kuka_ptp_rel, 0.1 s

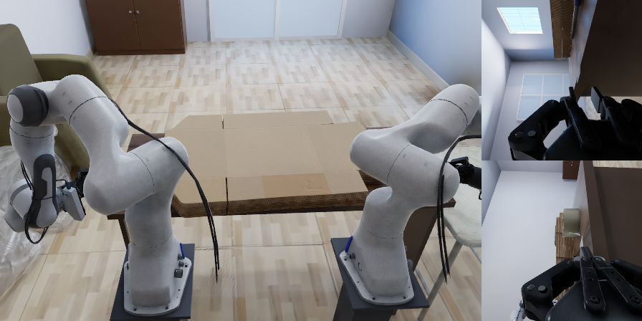R joints -51 73 -27 -79 88 61 113, 419 -705 20, 70 71 -2, 0 -3 -100, 1. L joints 44 62 18 -105 -86 72 76, 440 562 0, 71 -71 0, 0 0 -100, 30. Camera -691 105 895, 80 -4 -60, -5 -100 0

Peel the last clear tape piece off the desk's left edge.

R: PTP_REL {A1 -0.09, A2 0.10, A3 0.07, A4 0.19, A5 0.07, A6 -0.01, A7 0.04}
R: GRIP(0.0)
L: PTP_REL {A1 -0.01, A2 -0.08, A3 -0.10, A4 -0.21, A5 0.01, A6 0.04, A7 0.01}
L: GRIP(29.5)
